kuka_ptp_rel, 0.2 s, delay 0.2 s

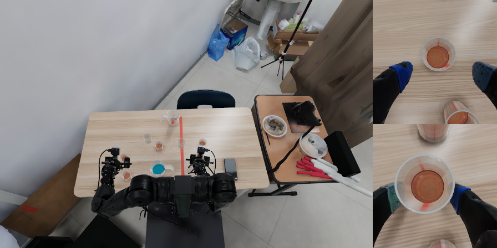R joints -3 3 -19 76 11 -27 -28, 297 -117 38, 63 -11 -77, -16 -99 1, 49. L joints 18 -55 0 76 -51 -14 21, 270 361 105, 64 -5 -77, -7 -100 0, 70. Camera -171 5 1276, 50 -3 -87, -3 -100 2

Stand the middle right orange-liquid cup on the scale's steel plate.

R: PTP_REL {A1 -0.07, A2 0.24, A3 0.02, A4 0.35, A5 0.05, A6 0.02, A7 -0.09}
R: GRIP(46.8)
L: GRIP(70.1)
